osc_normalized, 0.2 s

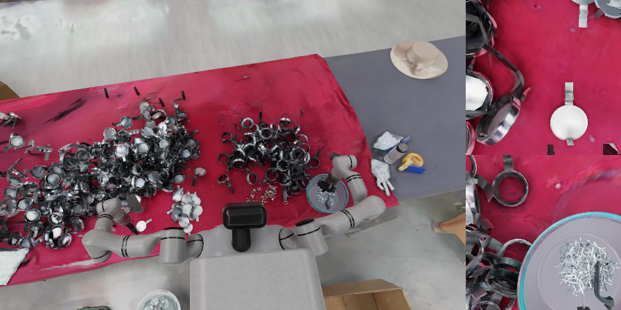R 288 -455 127, 0 -1 -100, -58 -82 0, 1. L 179 527 60, -1 0 -100, -84 -55 1, 63. Camera -170 31 1421, 47 -2 -88, -6 -100 -1

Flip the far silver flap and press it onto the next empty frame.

[0.000, 0.000, 0.000, 0.000, 0.000, 0.000, 1.00, 0.008, -0.006, -0.012, 0.000, 0.000, 0.000, -0.99]
